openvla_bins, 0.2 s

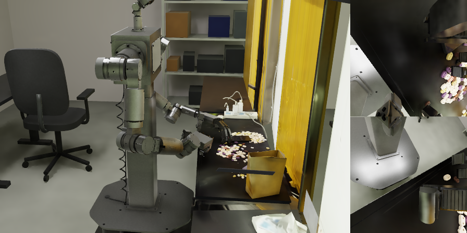R 89 180 1926, -36 72 59, -85 1 -53, 124, tips -60 -28 152, -100 -166 147, -83 -197 140, -6 -90 64. L 195 121 2096, -27 96 -9, 96 27 -7, 124, tips -62 51 146, -92 187 128, -77 223 117, -11 105 32. Base. Camera 856, 0 -94 -34

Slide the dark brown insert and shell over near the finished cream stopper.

128 128 128 128 126 127 255 128 128 128 128 128 128 128 128 128 128 128 128 127 128 128 128 128 128 245 128 128 128 128 128 128 128 128 128 128 128 128 128 128 128
